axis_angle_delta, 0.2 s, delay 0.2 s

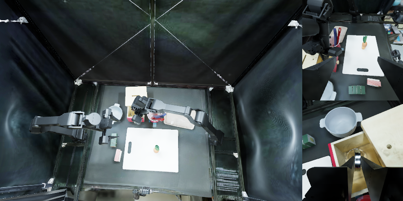R 172 86 101, 13 56 -82, 94 -34 -8, 10. L 2 162 295, 1 -77 -64, -100 -1 0, 85. Camera -228 -34 1250, 39 1 -92, 2 -100 -1

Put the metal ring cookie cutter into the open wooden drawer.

right position: 0.0 0.0 -0.1; rotation: -0.94 0.04 0.33 0.1; gripper: 2.6
left position: 0.0 0.0 0.0
